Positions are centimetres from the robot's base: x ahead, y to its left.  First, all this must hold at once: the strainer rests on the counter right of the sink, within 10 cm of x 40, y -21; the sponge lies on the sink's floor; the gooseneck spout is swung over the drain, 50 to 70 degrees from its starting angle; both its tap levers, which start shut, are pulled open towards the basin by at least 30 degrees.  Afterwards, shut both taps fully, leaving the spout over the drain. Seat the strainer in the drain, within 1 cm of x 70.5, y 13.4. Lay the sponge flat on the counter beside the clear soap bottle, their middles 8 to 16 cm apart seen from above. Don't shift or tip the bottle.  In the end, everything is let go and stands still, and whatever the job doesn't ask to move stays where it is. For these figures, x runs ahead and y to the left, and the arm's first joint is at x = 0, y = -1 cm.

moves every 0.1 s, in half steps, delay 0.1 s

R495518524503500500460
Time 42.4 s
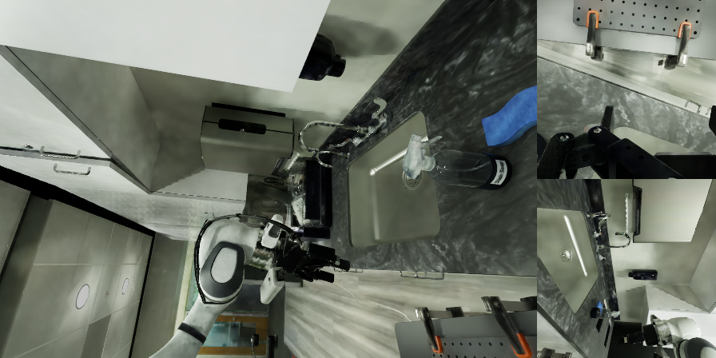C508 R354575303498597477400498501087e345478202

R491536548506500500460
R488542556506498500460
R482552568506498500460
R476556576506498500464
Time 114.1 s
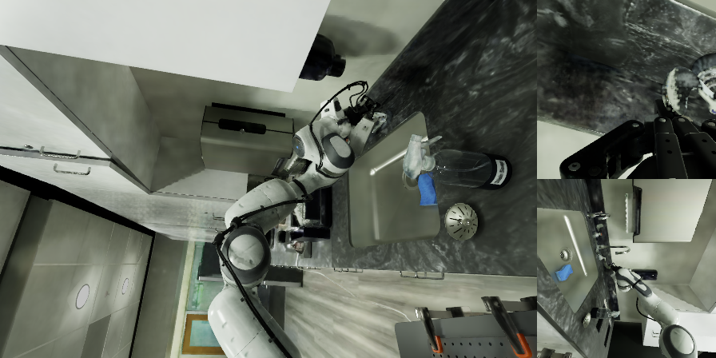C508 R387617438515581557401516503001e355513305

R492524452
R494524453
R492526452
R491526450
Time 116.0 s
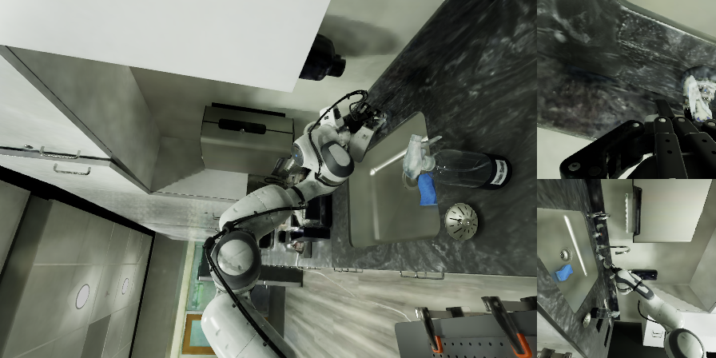C508 R385617432515581556401516504001e353509303

R514414500
R483422488
R451440473
R444468468
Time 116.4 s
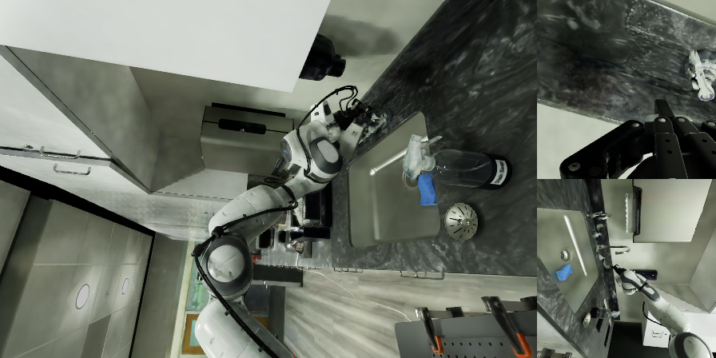C508 R386608432515582556401515505001e352504300

R428490458
R423498452
R437496458
R445512464
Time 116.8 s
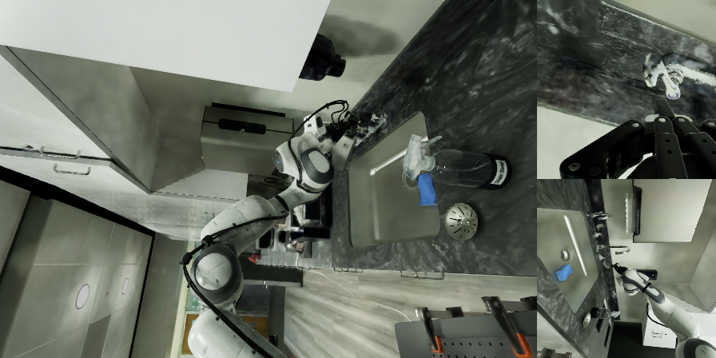C508 R375607428514583554401515504001e347500296

R454532470
R475556483
R490574496
R520564517506498497500
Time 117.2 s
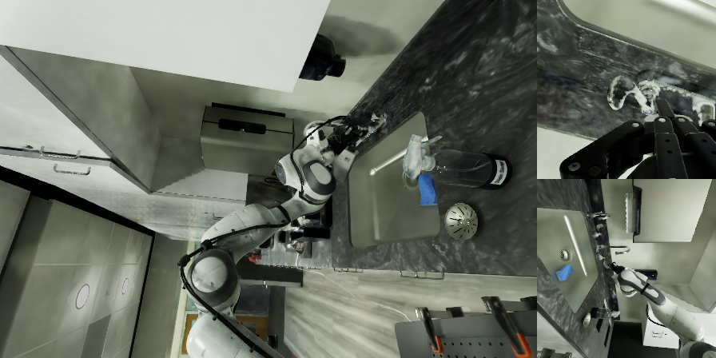C508 R368612423514584553401514504001e343499296

R538552536506498497500
R550528549507498499500
R557508562507496499500
R554496567507496499500
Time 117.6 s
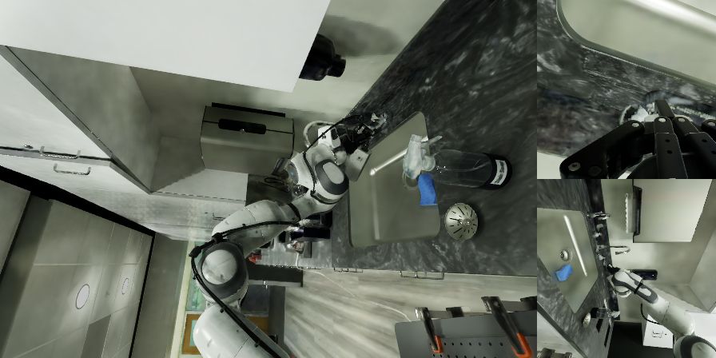C508 R373620423516584552401515505001e344504299

R550494566507494499500
R543496561504494499500
R545496560504494499500
R545496557504494499500
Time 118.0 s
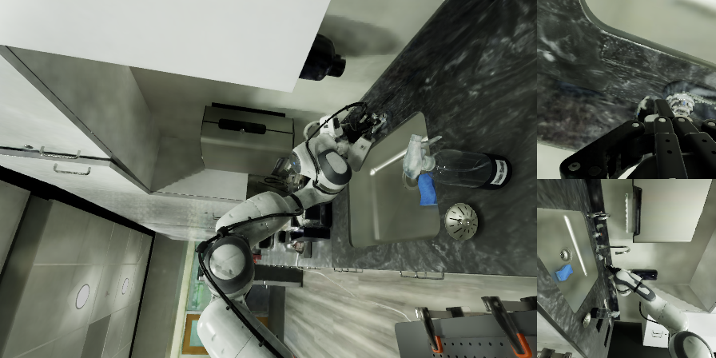C508 R380619428516583553401515506001e349507301

R543494556504494499500
R539494554504494499500
R536494551504494499500
R529494547506496497500
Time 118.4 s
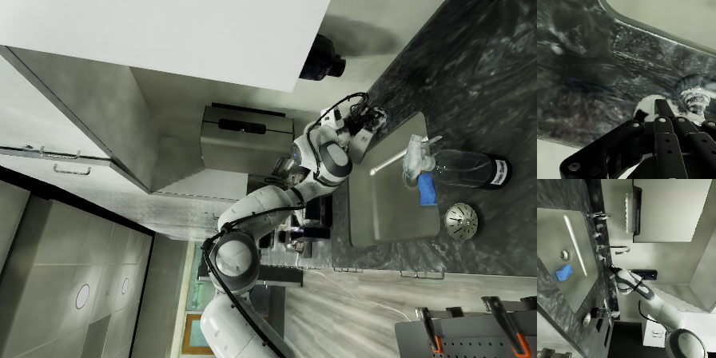C508 R384619431515584553401514505001e352509303

R525494546506496497500
R523494544506496497500
R522494543506494497500
R523494544506494497500
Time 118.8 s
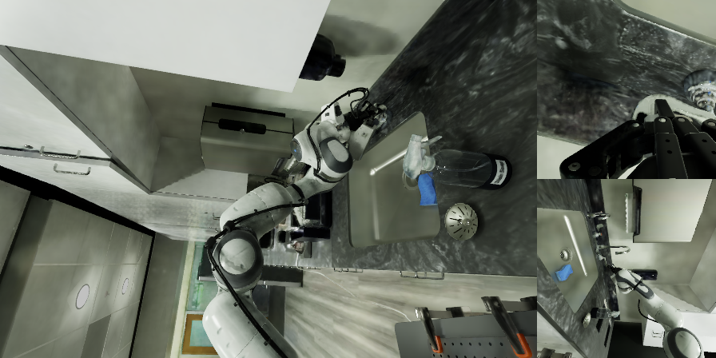C508 R386619433515583553401514506001e353510304

R525494546504494499500
R522494543504496499500
R519494540504496499500
R515496536506496497500
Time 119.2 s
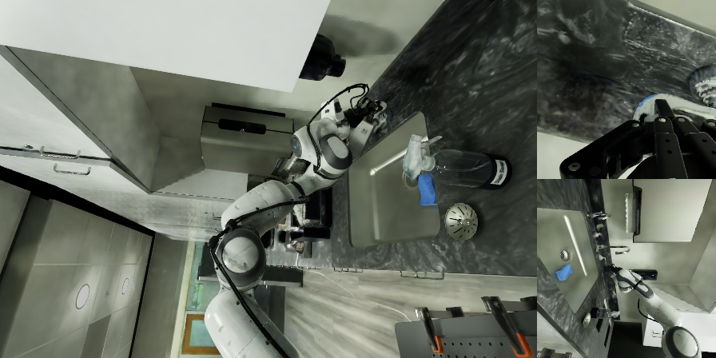C508 R387618435515584553401514505001e354512304

R512496533506494497500
R512496533506494497500
R512496530506494497500
R511496528506496500500
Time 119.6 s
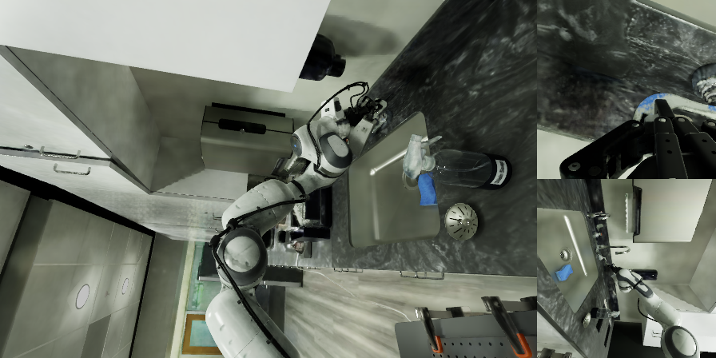C508 R388618436515583553401515505001e355512305

R508496523
R508492523
R508490523506500497500
R508490523506500497500
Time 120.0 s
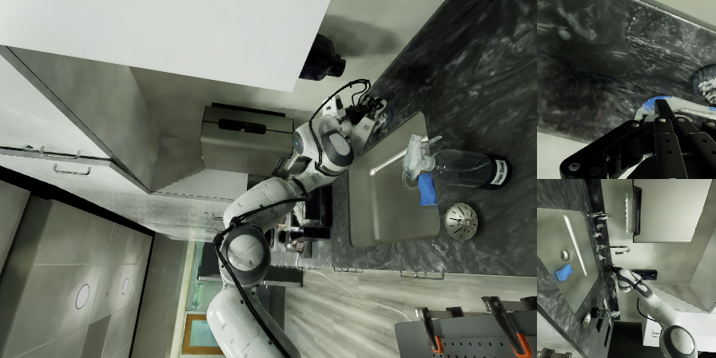C508 R388619436514584553401514503001e356513305

R508490523506500497500
R499492493506500497514
R491494465506500497510
R488494450506500497507
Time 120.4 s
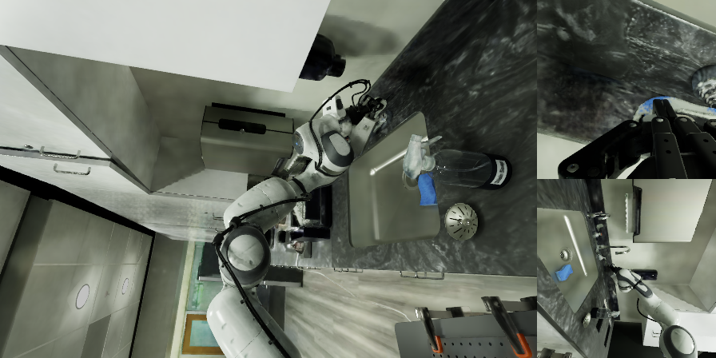C508 R388619436513584553401514503008e356513305

R467498437506502500500
R440506421501506507500
R416510411500508511500
R423504421500508511500
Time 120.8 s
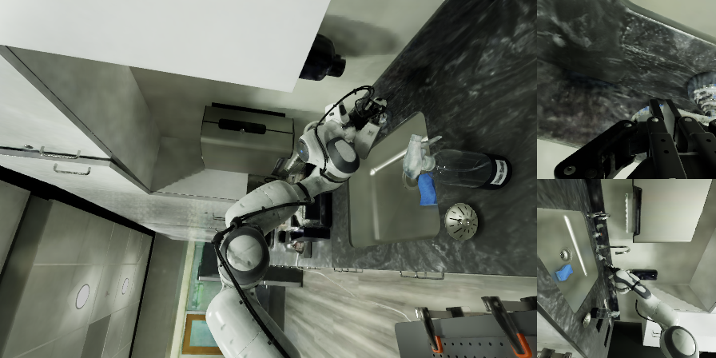C508 R385622433514581556401514504011e355512305

R417504430500510514500
R413506437501512518500
R403512441501514521500
R419508445498514518500
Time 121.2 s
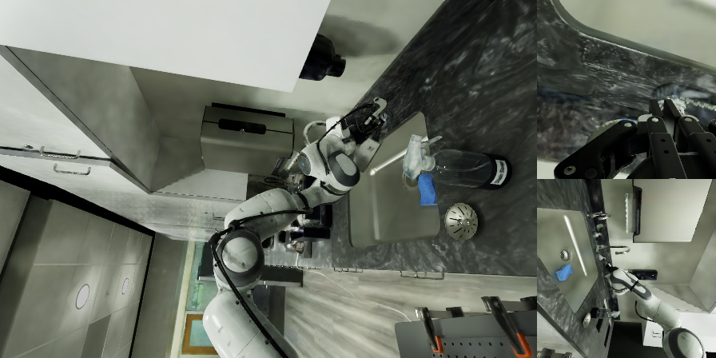C508 R374624429511581557401509506011e352510304

R416510445498514518500
R414512447501514518500
R405516445501516521500
R423514447500514517500
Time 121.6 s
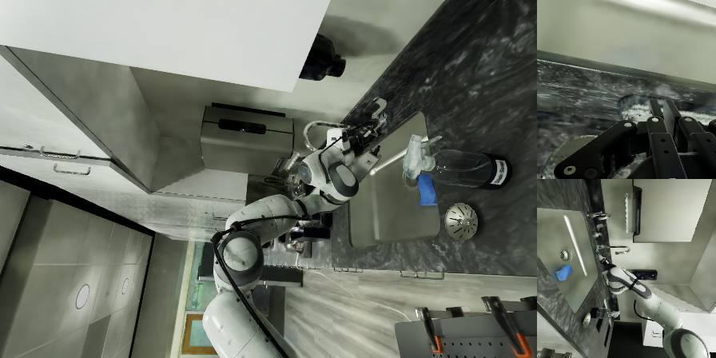C508 R362628427506582558400501510011e348510304

R420514452501516518500
R419514457503520520500
R407518459503522523500
R426516461503518517500
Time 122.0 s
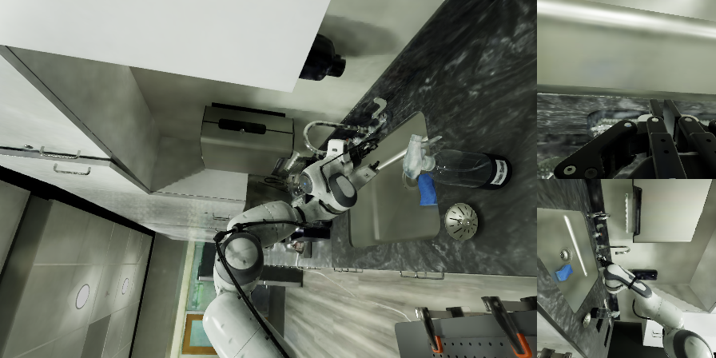C508 R351630426502581558402491515011e345511304

R423512469504524521500
R422506478505530526500
R434502481505528523500
R428496492505532526500
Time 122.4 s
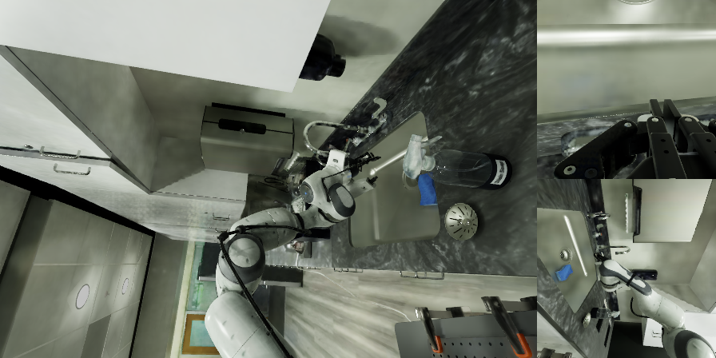C508 R339632425499580560405480524011e341512305

R426492502508538528500
R422488512509544533500
R422488517511546534500
R430488520511548534500
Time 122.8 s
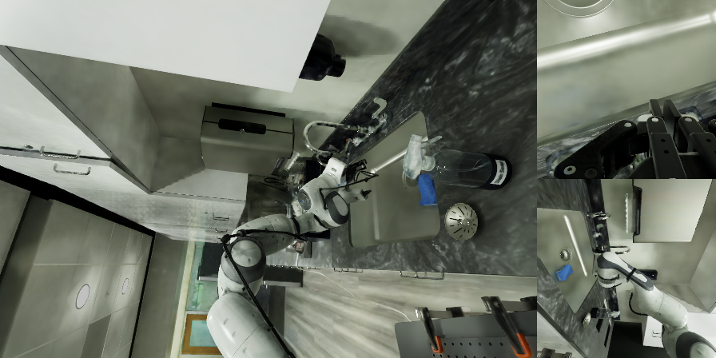C508 R327630427497577563414465538011e334514305

R440488522511548534500
R450488523512546533500
R459488524514546534500
R467490524514544537500
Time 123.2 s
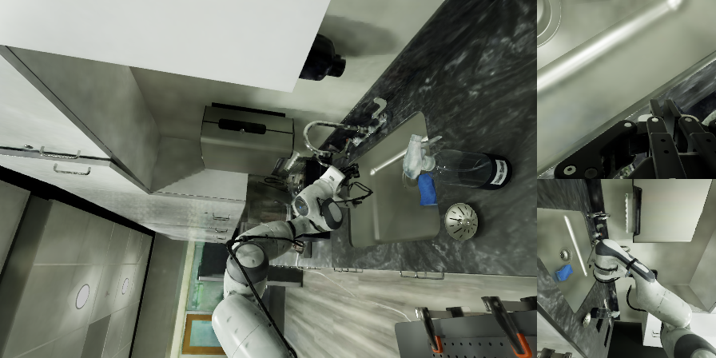C508 R317628432497573568432449552011e326518305

R473492524514544537500
R480494522512544538500e481532510
R480494522514544540500
R481494521515542541500
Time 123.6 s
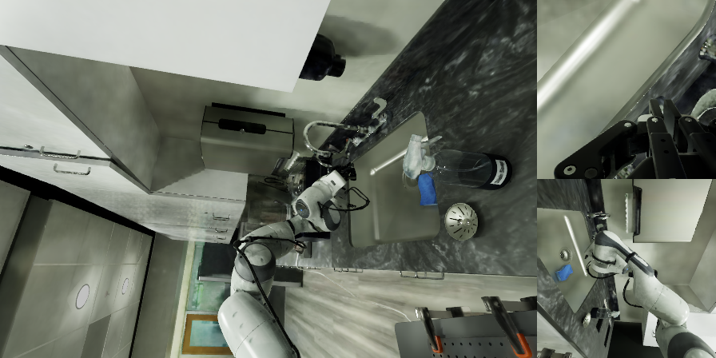C508 R313626437498568573454435560011e324523307

R483494520515542541500
R488496520514542543500e498534513
R490496521514542543500
R487496524514542543500
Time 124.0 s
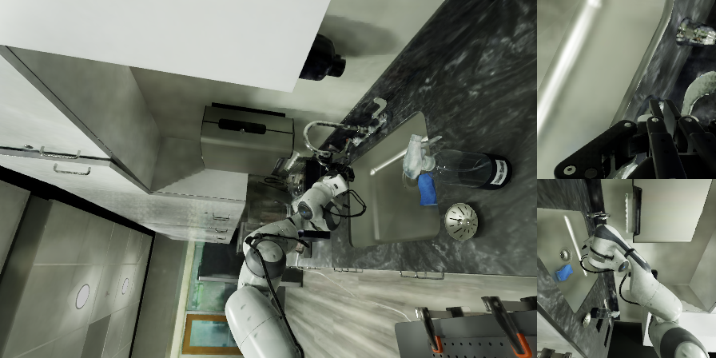C508 R311625442499563578480423561011e324528309

R484496527514538540500
R486498520511530531500
R490500518507520521500
R494502514504514513500e469524497
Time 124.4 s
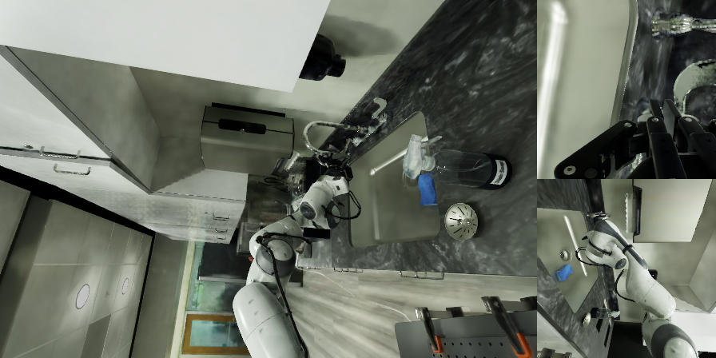C508 R310624447500558582503419558011e323534310

R493502513503512509500e465520492
R490504510501508507500
R481502510501506507500
R481502510500504506500e462518490
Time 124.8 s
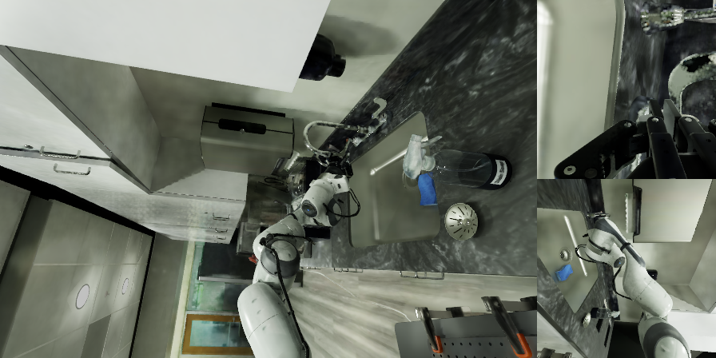C508 R311624450502556583508417556011e322538311

R486504508500506506500e461516488
R486502503499504504500
R484502496
R486502491
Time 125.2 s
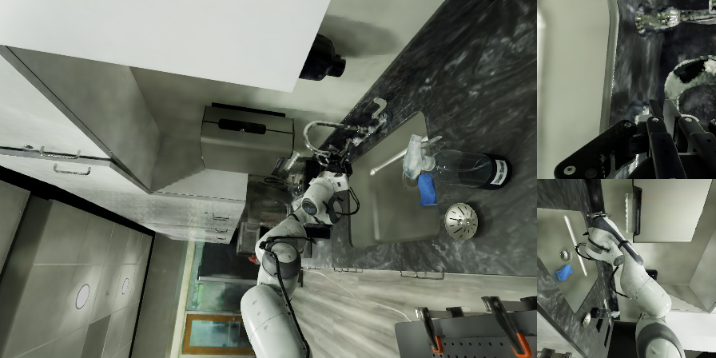C508 R311624453502556583509417555011e319541310

R490502490499504504500
R493502490499504504500
R493502490499504504500
R493502490
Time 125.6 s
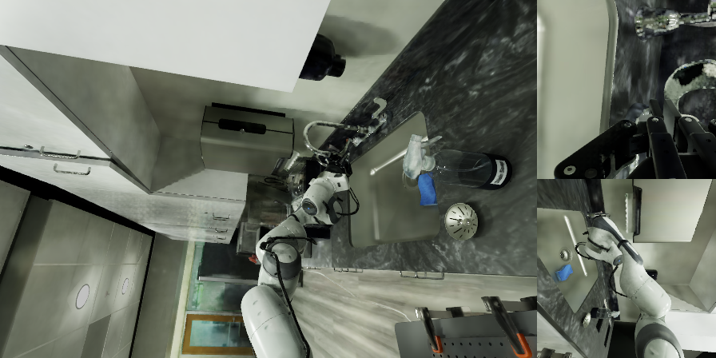C508 R310624453502556583510417555011e318541310

R493502490
R496502493
R500502494
R504502496
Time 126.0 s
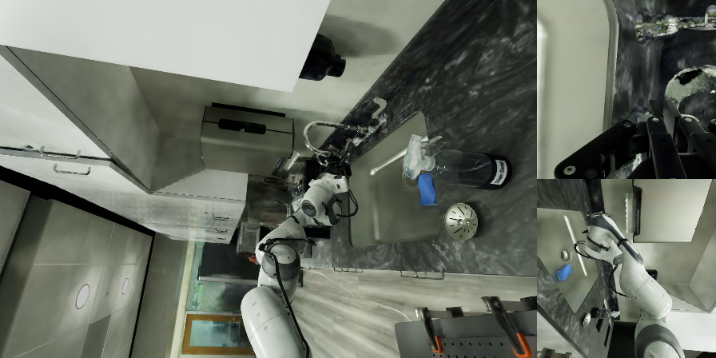C508 R309624452502555583512417555011e317541310

R506502494
R504502496
R501502496
hold
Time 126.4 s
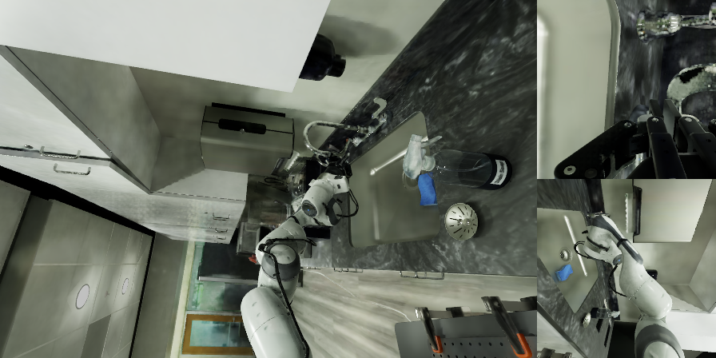C508 R309625452502556583512417555011e317541310

hold
R501496499
R501496499
R501496499
R500496500
R500496500
R500496500
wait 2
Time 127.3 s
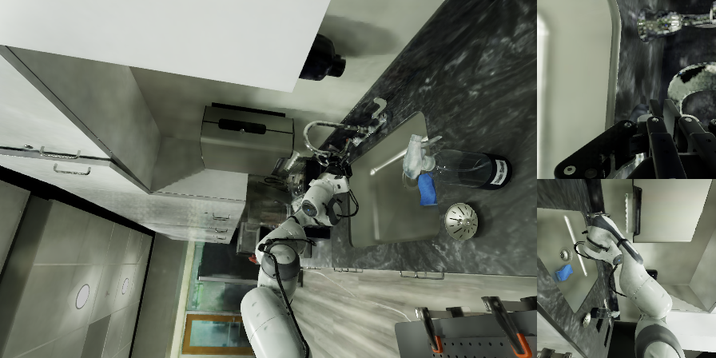C508 R309625452502556583512418555011e317541310

hold
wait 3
R498500507
R498500516
R500500523
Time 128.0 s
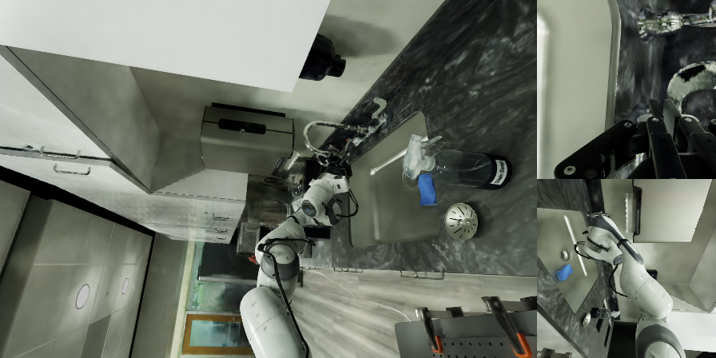C508 R309625452502556583512418556011e317541310

R498498530
R491498537
R485500539
R481504541507500499500
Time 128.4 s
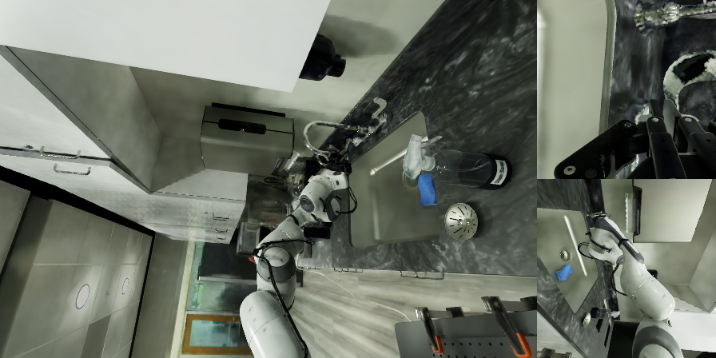C508 R312624454502559581512419558011e314541309

R480508542507500499500
R477510542507498499500
R473508544508498500500
R470508543508496500500
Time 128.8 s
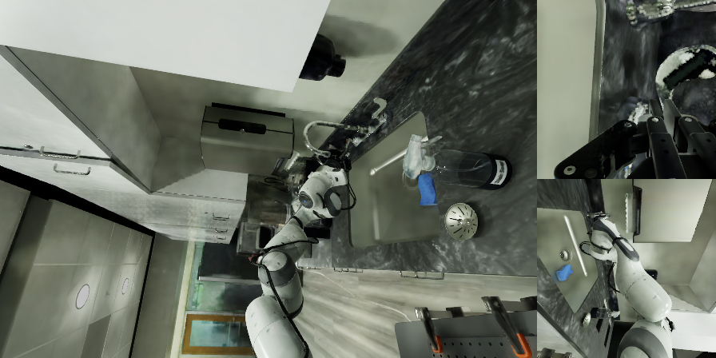C508 R314624457504559581513420558011e311546308

R468506545508496500500
R467506543507494499500
R463510542507492499500
R461512538506492497500
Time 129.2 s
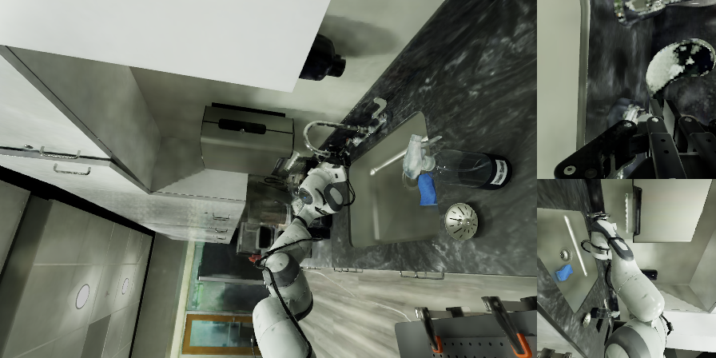C508 R315624461505559581514419557011e311551308

R463510533506492497500
R464512532506492497500
R466512531506492497500
R466512528506492497500
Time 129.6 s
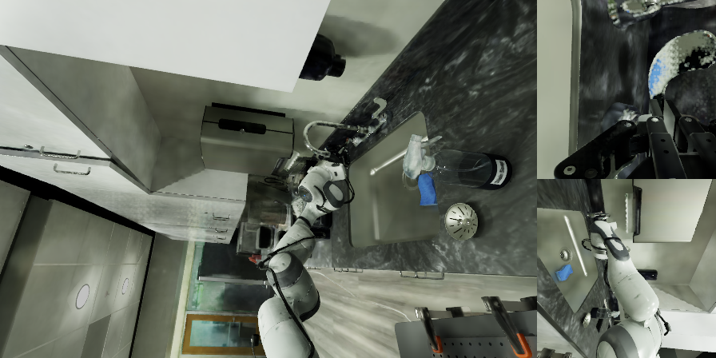C508 R315624464505559581515419557011e311555308

R466512525506492497500
R466510522506492497500
R467510521506492497500
R467510521506490497500
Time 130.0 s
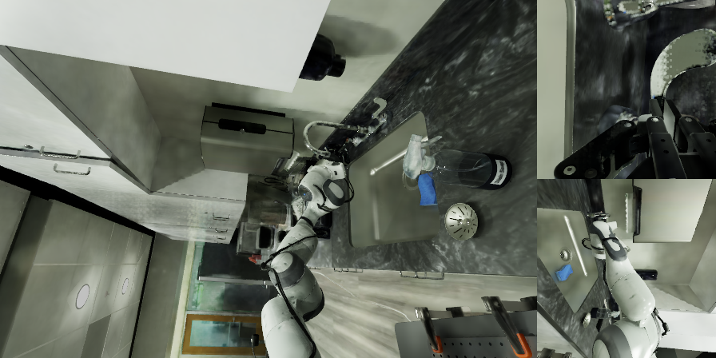C508 R315624465505558581515419557011e312557308

R467510521506490497500
R467510521506490497500
R467510521506490497500
R467510524506490497500
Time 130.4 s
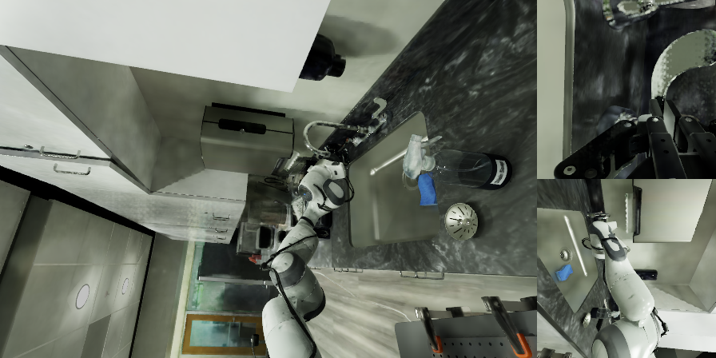C508 R315624466505558581515419557011e312557308

R467510524506492497500
R467510524504492499500e530540510
R469510522506490497500e531540509
R469510522506490500500
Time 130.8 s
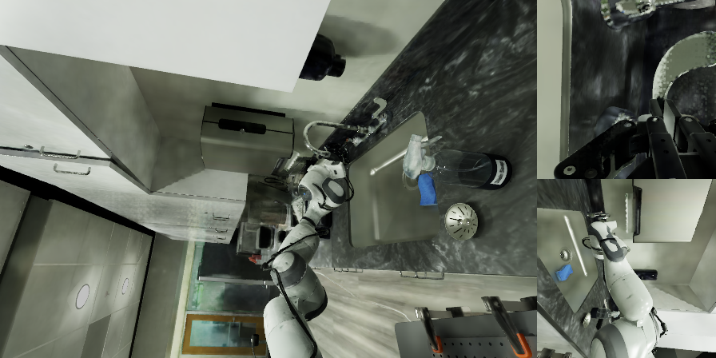C508 R315624467506558581514419557011e313558309

R500500500500500500500
R500500500
R499500499
hold
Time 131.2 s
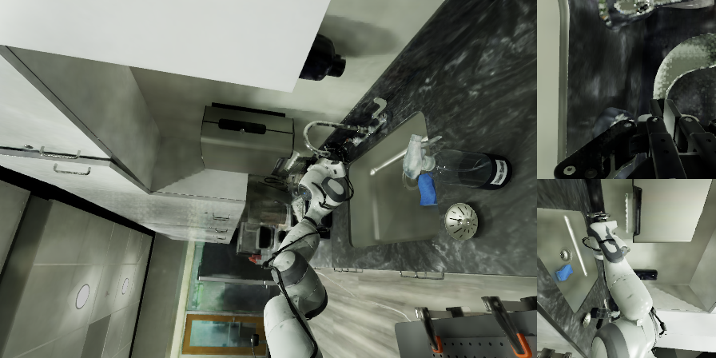C508 R315624467506558581515419557011e313558309

R497498491
R497498486
R495496480
R488496476
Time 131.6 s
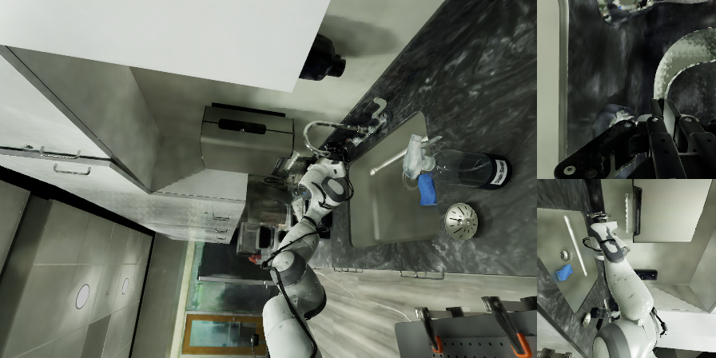C508 R316624466507559581516420557011e313557309

R481494474
R473494473503494497500
R468494478501494499500
R466494483501494499500
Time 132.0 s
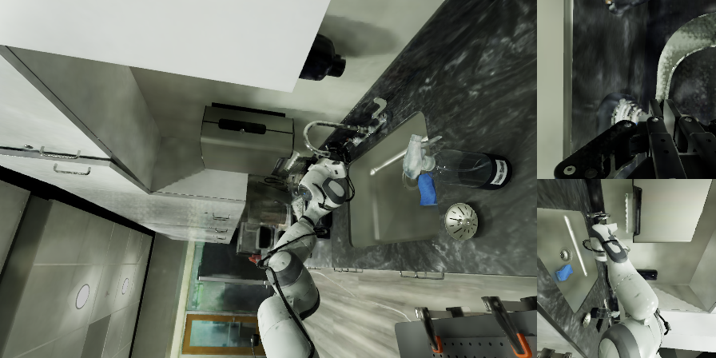C508 R318624464507559580516420558011e312554309

R469492488
R470492493504494499500
R472494494504494499500
R472494494504496499500
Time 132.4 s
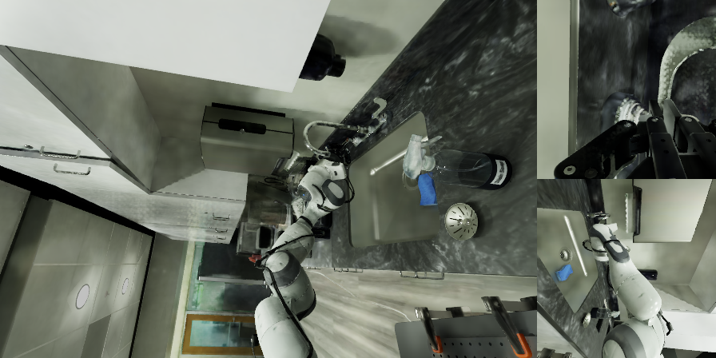C508 R317624463507559580515420558011e311552308

R476496495
R484496498
R494498500
R501498501
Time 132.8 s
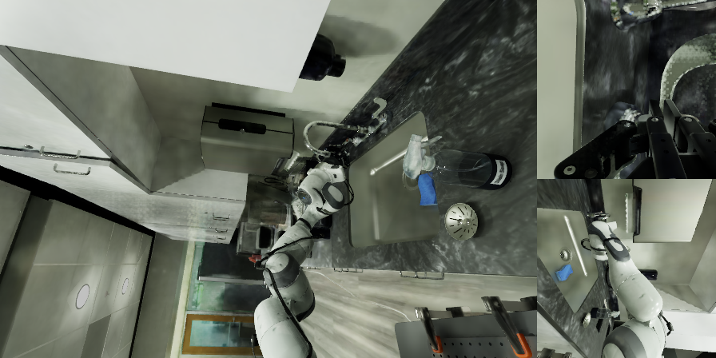C508 R314623462506558581514419557011e310551308

R504498501
R504498501
R503498503
R503498503
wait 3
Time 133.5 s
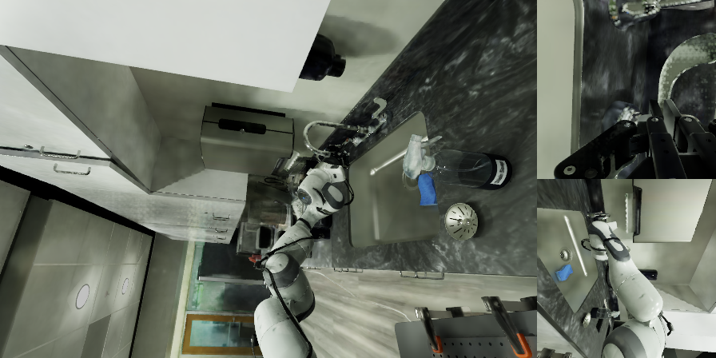C508 R314623462506558581514419557011e310551308

hold
R497504500
R497504500
R497504500
R497504500
R497504500
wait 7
R494504506500498500500
R489506511503496500500
R483506514503494500500
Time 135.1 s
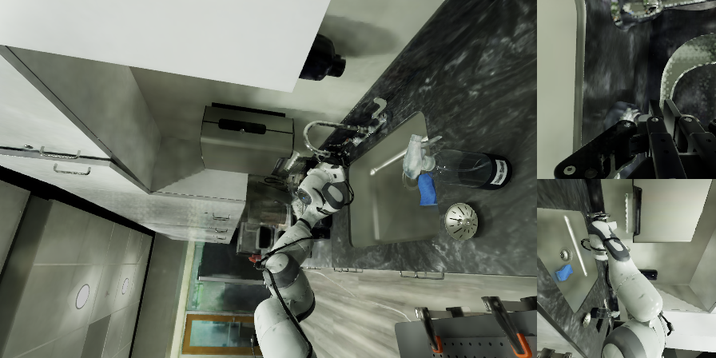C508 R314623462506559581514419557011e310552308

R477508520506492500500
R476508524506492500500
R478506527506492500500
R487502530506494500500
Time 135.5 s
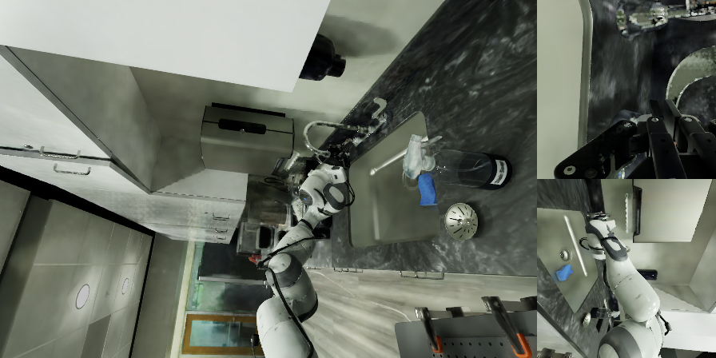C508 R311625463505558581513419557011e310554308

R494500531504494501500
R498498530
R501496530
R501494527
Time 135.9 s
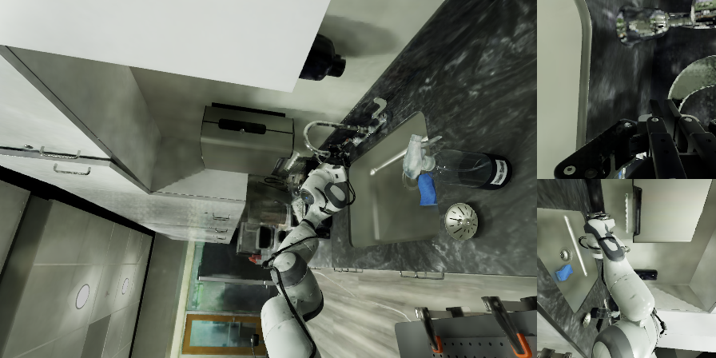C508 R310626465503558582513419557011e312557308

R501496524
R498496521
R498498518
R498496518
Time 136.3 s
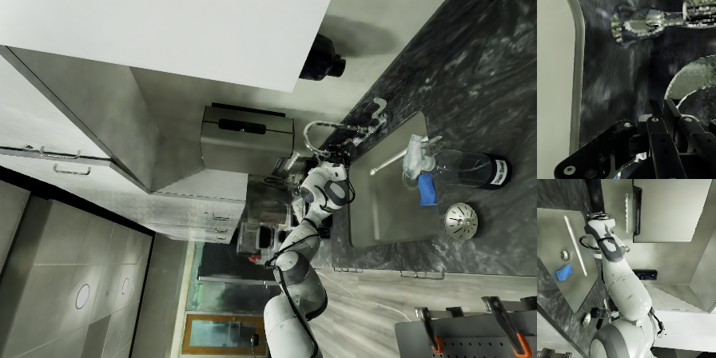C508 R310625466503557582513419557011e313559309

R501496518
R501496518
R503496517
R504496518
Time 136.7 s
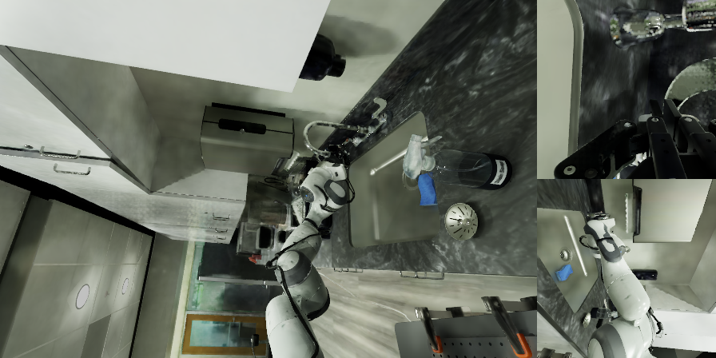C508 R310626467503557582513419557011e313561309

R505494517
R507494518
R507494518
R508492520
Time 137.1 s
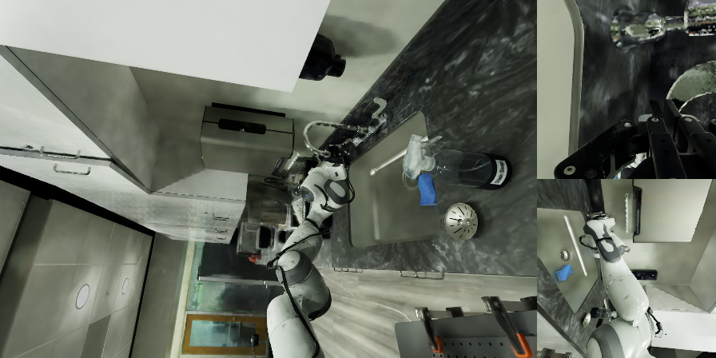C508 R309626467502558582513419557011e314561309

R508492520
R510492521
R511492520e531512512
R511492520e534512512
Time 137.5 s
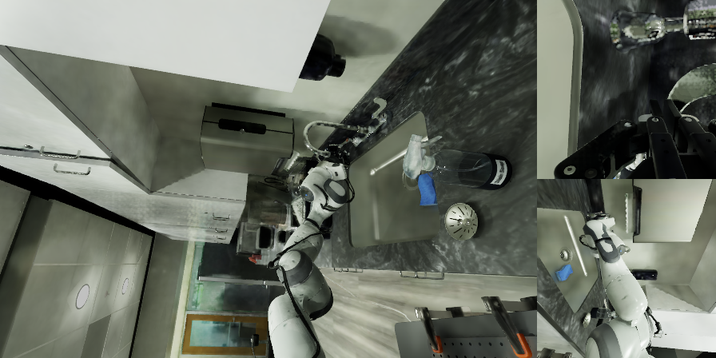C508 R309626468502558582512419557011e314562309

R511490520
R514488520
R515486521
R515486521
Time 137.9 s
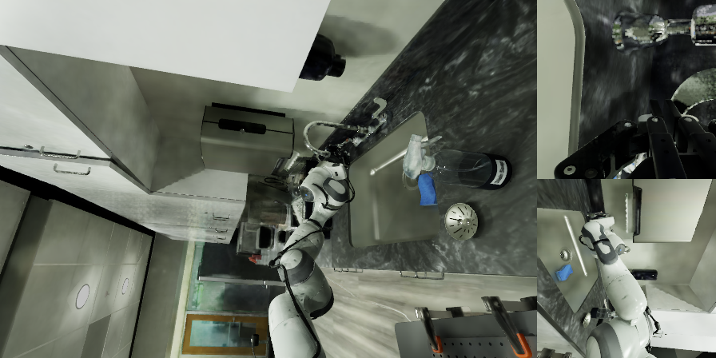C508 R309627468503558581512419558011e315563309

R517486523
R518486524
R518486524
R521484524
